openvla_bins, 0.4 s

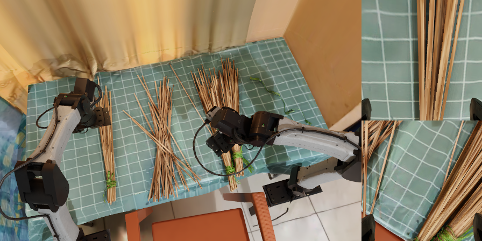R 127 53 925, -33 9 94, 70 -64 31, 88. L -324 15 1016, -6 26 96, 97 -23 12, 89. Camera 1037, 0 -44 -90

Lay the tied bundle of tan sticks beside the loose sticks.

127 128 128 128 128 128 228 128 128 128 129 129 127 234
